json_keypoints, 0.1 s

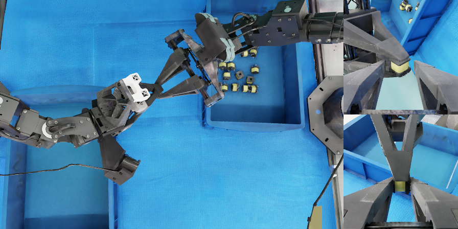R 8 8 218, -50 83 -25, 86 52 1, 15. L -2 21 221, 44 -74 -51, -26 44 -86, 30. Camera -163 9 802, 21 -4 -98, 0 -100 4
{"right": {"points": [67.6, -92.0, 247.7, -7.1, -1.3, 217.5, 22.8, 16.6, 217.7]}, "left": {"points": [-54.8, 110.7, 281.8, -8.8, 32.2, 199.7, 3.9, 10.5, 242.4]}}

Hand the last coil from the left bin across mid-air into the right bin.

{"right": {"points": [67.6, -92.0, 247.7, -0.7, 2.5, 217.6, 16.4, 12.8, 217.7]}, "left": {"points": [-56.8, 114.5, 284.3, -10.9, 36.2, 201.8, 1.9, 14.1, 245.3]}}
